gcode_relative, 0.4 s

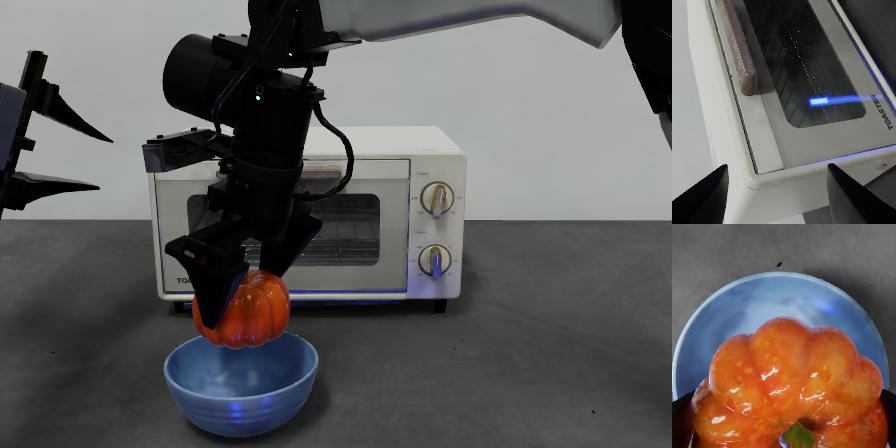R 206 103 114, 12 22 -97, 89 -45 1, 80. L 326 258 211, 56 -74 -38, -23 30 -93, 45. Camera -343 30 339, 96 -2 -28, -2 -100 0

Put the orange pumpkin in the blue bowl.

T1 G91 G1 X-1.8 Y0.8 Z-23.1 A0.0 B0.0 C0.0 S40.1
